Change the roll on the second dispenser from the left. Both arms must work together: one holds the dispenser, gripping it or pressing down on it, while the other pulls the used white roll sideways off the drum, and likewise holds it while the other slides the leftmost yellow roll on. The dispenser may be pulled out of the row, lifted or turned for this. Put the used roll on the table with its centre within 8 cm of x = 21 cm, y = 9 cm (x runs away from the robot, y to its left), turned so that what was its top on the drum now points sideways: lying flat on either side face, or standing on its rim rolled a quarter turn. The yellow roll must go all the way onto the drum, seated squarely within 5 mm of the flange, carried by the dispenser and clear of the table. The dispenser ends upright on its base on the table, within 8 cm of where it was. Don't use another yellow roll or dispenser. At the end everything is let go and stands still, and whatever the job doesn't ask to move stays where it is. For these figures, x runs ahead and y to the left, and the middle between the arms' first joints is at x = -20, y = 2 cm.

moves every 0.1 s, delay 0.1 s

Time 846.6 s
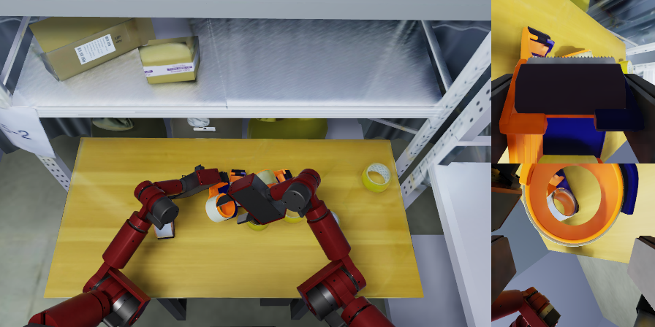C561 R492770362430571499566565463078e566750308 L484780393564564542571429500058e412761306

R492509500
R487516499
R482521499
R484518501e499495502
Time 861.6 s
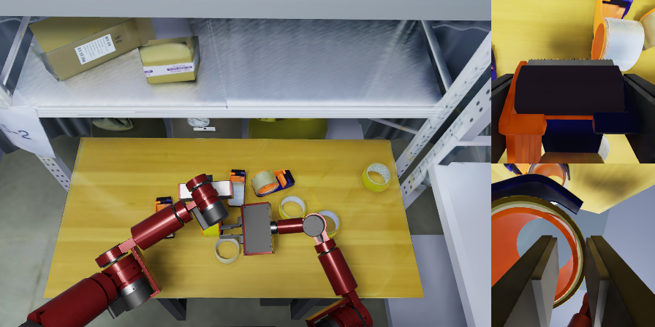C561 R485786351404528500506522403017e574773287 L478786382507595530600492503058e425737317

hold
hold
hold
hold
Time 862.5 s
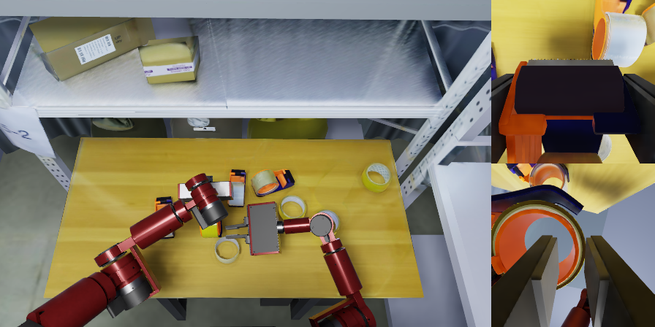C561 R492786351404528500507523403017e578774287 L478786381507596527600493501058e424737318

R548496495 L484511486492514504490
R544497492500501500540 L479522484489518505490
R538497491500501500540 L477530482487521506490
R529498492500501500540 L482540486490517505490
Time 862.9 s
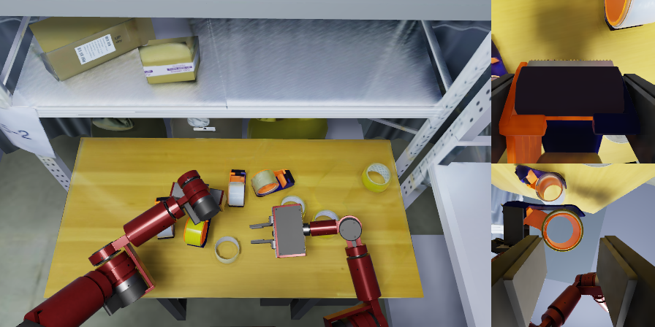C561 R510783348404528500507523403045e587778283 L471794374505599512597498476058e421738319

R523499495500501500524 L489548492493512504490
R516499496499500500507 L493546494494508503490
R510499498 L496539495496506502490
R504500500 L498530497498503502490
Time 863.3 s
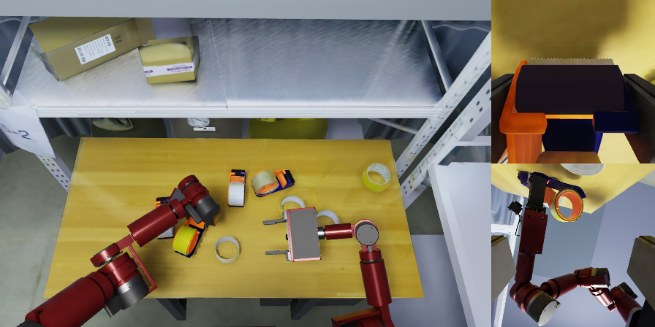C561 R518783346404528500506522403078e592780281 L466811371502600502592499461058e421738318

L499523498
L500514499
L500509499
L500504499
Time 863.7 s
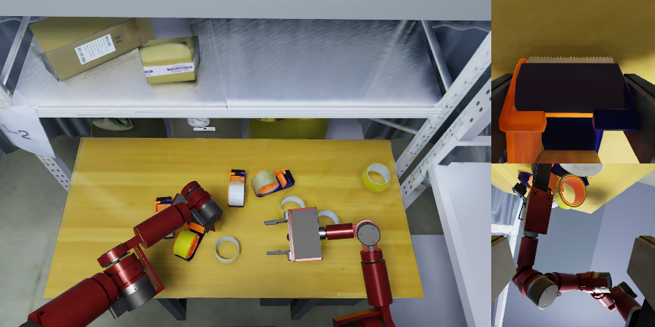C561 R519783346404528500506522403078e592780281 L466822370500600500591500459058e427736317

hold
hold
hold
hold
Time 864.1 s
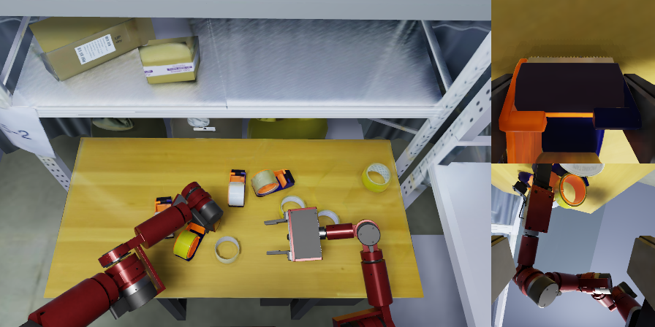C561 R519783346404528500506522403078e592780281 L466823370500600500591500458058e427735317

L500500500500501500517
L500500500500501500517
L500500500500500500505
hold
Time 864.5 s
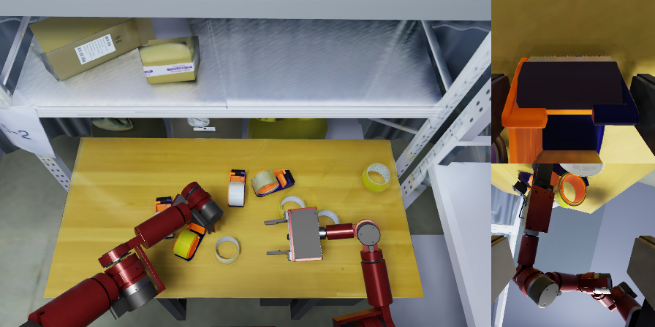C561 R519783346404528500506522403078e592780281 L466823370500600500591500458074e427736317

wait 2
L498496497501500499500
L496491494503500499500
L490485485506500497500
L488476477509500495500
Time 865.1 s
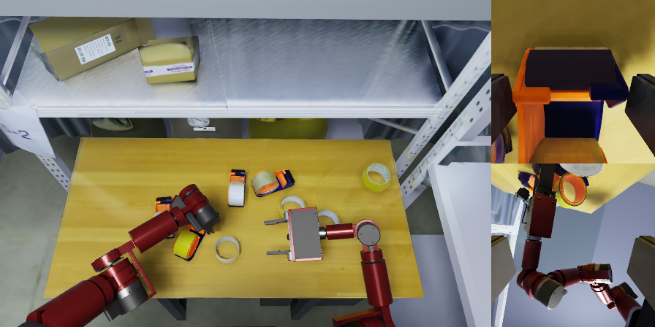C561 R519783346404528500506522403078e592780281 L465818368501600504591500458074e419746315

L483483470512501494500e458557468
L481491467514501493500e465555458
L486499469511500493500
L488502474508500495500
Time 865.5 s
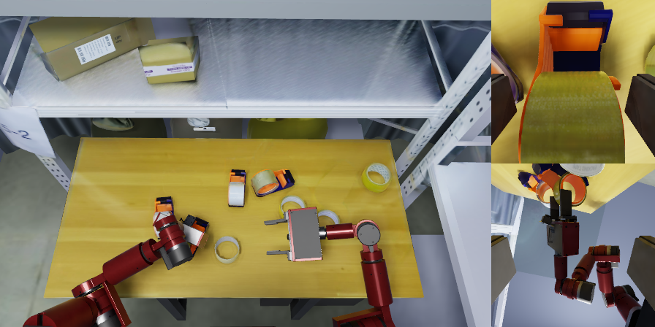C561 R519783346404528500506522403078e592780281 L459810358510597521591500458074e403766304

L491502483505500498500
L494503489503500499500e503517475
L498501495e509512481
L502502496
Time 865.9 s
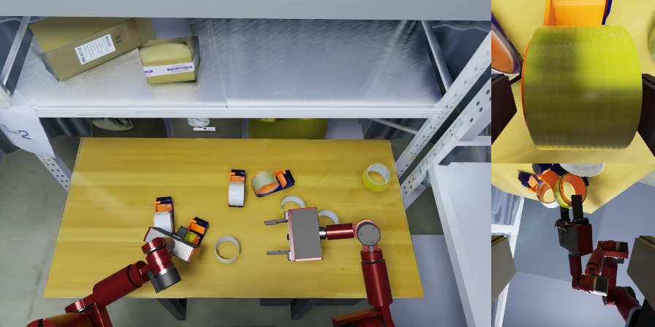C561 R519783346404528500506522403078e592780281 L455811350514594531591500457074e397776293

hold
hold
L500500500500500500469
L500500500500500500469
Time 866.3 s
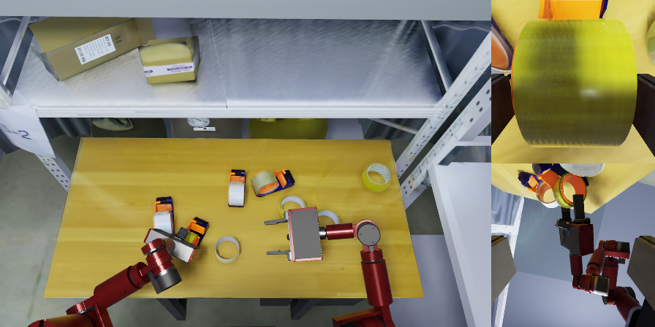C561 R519783346404528500506522403078e592780281 L455811350514594531591500458066e398776292

L500500500500500500486
L500500500500500500490
L500500500500500500490
L500500500500500500490
L501496501499500498490
L501492503498500496490
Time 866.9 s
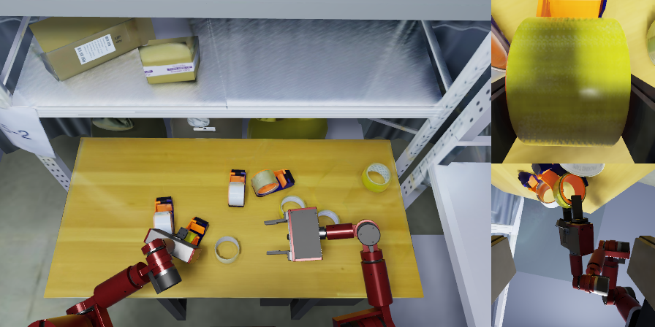C561 R519783346404528500506522403078e592780281 L456811350515594530591499458054e398776292

L502485510497499493490
L504479516496497489490e511496504
L508483530497492489490e518492508
L513490540497487490490
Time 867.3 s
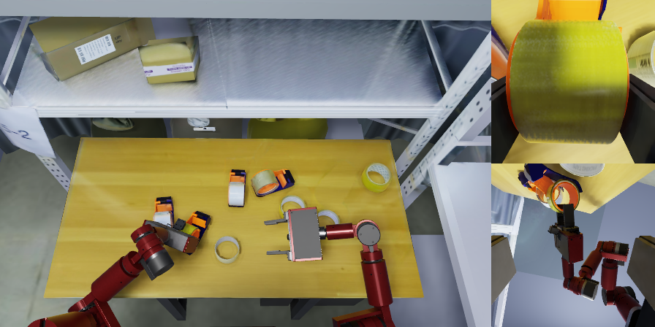C561 R519783346404528500506522403078e592780281 L457805356526593526591486462054e401774294

L514496540499486498490
L515501537501486505490
L514505529502489508490
L512508522502492510490
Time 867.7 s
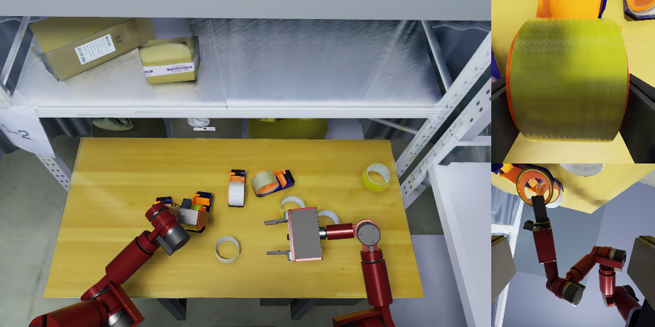C561 R519783346404528500506522403078e592780281 L462805372520593531597486482054e410767301

L508510515501495508490
L505511510501498505490
L502509506
L501506503
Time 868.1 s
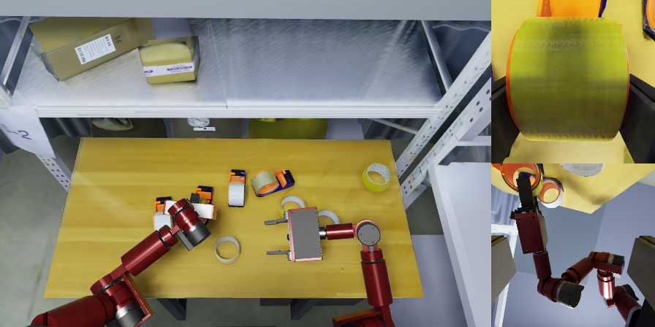C561 R519783346404528500506522403078e592780281 L465810378508594533599496488054e417761305

L500503501
hold
hold
hold
L500500500500500500514
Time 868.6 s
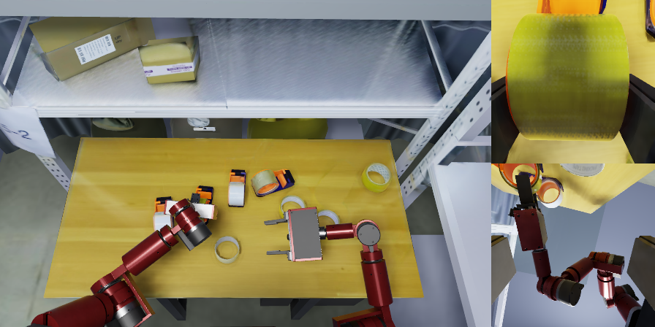C561 R519783346404528500506522403078e592780281 L465811379508594533599496488054e417761305

L500500500500500500509
hold
hold
hold
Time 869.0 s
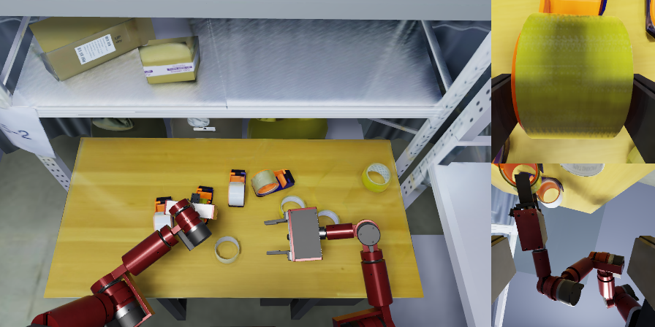C561 R519783346404528500506522403078e592780281 L465811379508594533599496488063e417761305

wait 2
L500495499
L499491497
L499481493
L498473490
L489473485500505500515
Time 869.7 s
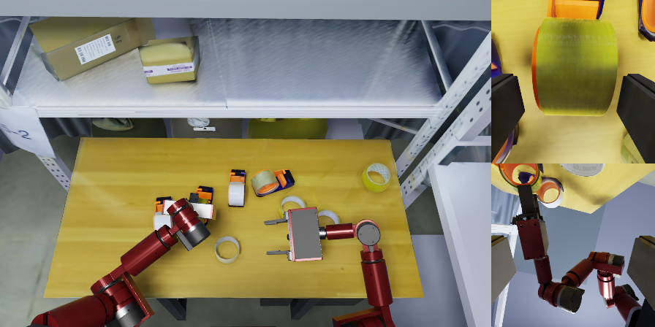C561 R519783346404528500506522403078e592780281 L464804376507594533599496488063e416761305

L479475480500509500515
L475483481500509500500
L476488483500509500500
L480491486500508500500
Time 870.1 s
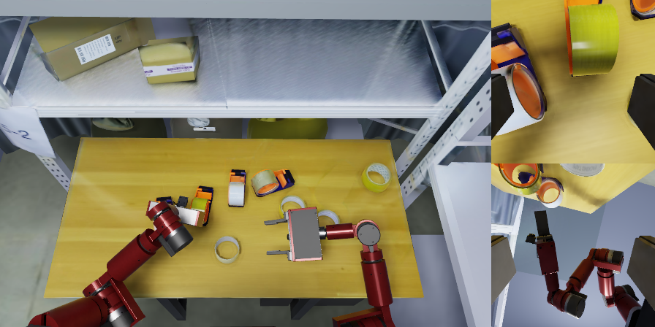C561 R519783346404528500506522403078e592780281 L456795368511594532597496476078e410765304

L484493489501506500500
L489496492501504500500
L494498495
L497499498
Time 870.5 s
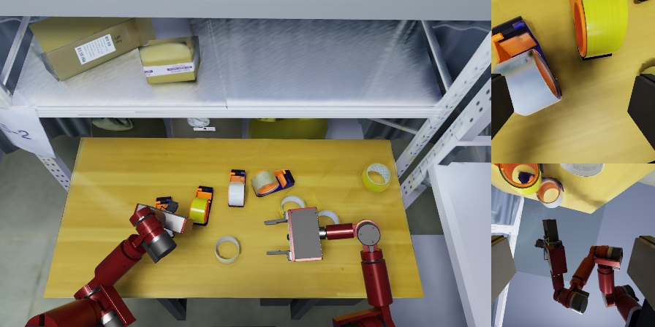C561 R519783346404528500506522403078e592780281 L450792363514594531595497468078e405767302

hold
hold
hold
hold
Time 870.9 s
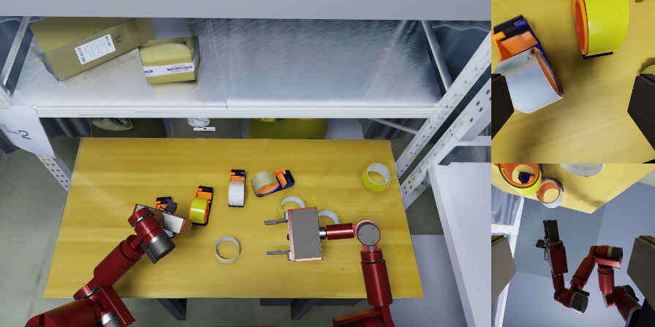C561 R519783346404528500506522403078e592780281 L450792363514594531595497468078e404768302

hold
hold
hold
hold
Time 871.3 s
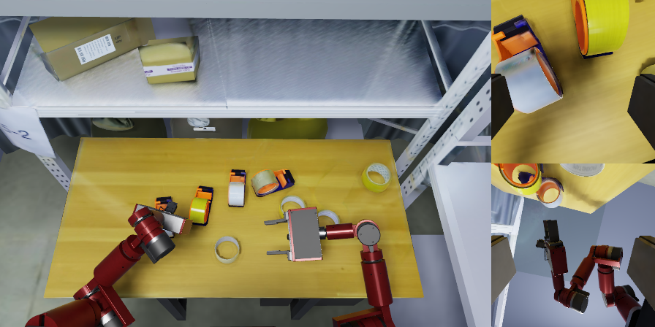C561 R519783346404528500506522403078e592780281 L450792363514594531595497468078e404768302

hold
hold
hold
hold
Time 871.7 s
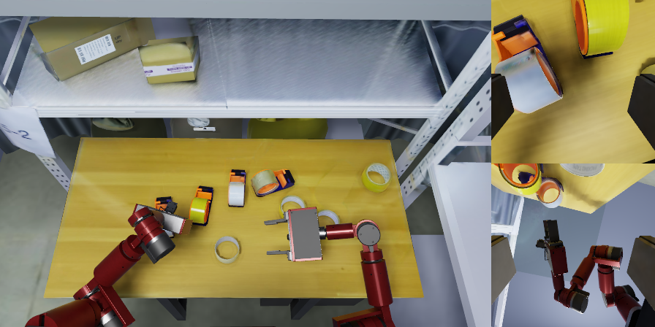C561 R519783346404528500506522403078e592780281 L450792363514594531595497468078e404768302

hold
hold
hold
hold
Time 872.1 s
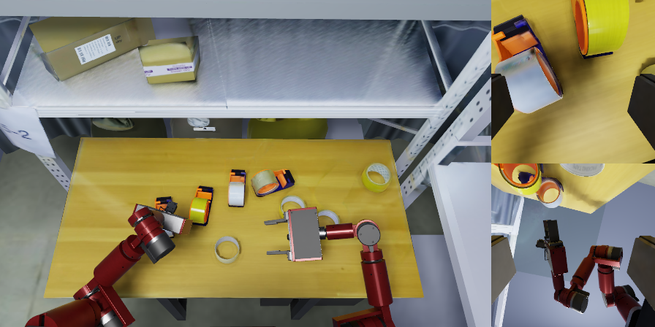C561 R519783346404528500506522403078e592780281 L450792363514594531595497468078e404768302

done
